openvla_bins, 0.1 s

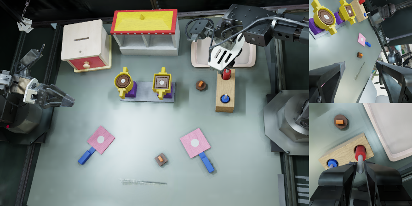R 220 -114 781, 18 34 92, 55 -81 19, 10. L -238 -5 737, 94 20 28, 25 17 -95, 55. Camera 854, -18 -34 -92

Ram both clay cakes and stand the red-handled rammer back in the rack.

128 127 123 127 130 127 0 130 128 128 106 119 123 208
